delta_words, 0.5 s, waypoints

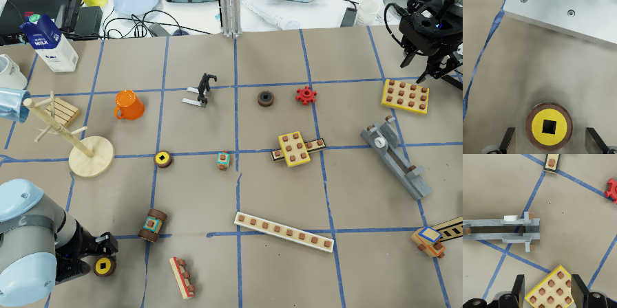R 384 555 452, 0 100 0, -46 0 89, 49. L -366 761 63, 8 97 -25, -95 -1 -33, 70. Camera 802, -5 91 42, 100 5 0

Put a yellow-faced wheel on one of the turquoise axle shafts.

R right 0 close 1 L right 2 down 27 near 7 tipaway 0 open 1
